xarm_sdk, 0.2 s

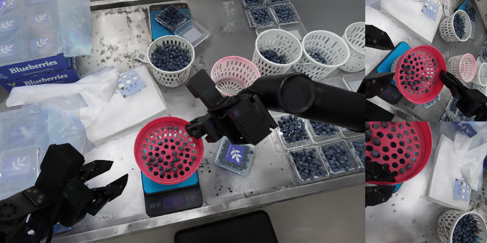R 391 160 194, 37 31 -88, 55 -83 -6, 7. L 281 370 271, 41 -49 -77, -77 -64 0, 44. Camera 135 249 826, 40 -10 -91, -21 -98 1
right.set_servo_cartesian([391.1, 159.8, 194.0, -176.0, -28.7, 31.6])
right.set_gripper_position(54)
left.set_servo_cartesian([281.2, 369.5, 271.1, 179.8, -39.8, -50.0])
left.set_gripper_position(359)

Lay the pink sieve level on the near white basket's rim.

right.set_servo_cartesian([391.1, 159.4, 193.9, -176.0, -28.7, 31.7])
right.set_gripper_position(0)
left.set_servo_cartesian([281.0, 369.7, 271.1, 179.8, -39.8, -50.0])
left.set_gripper_position(367)
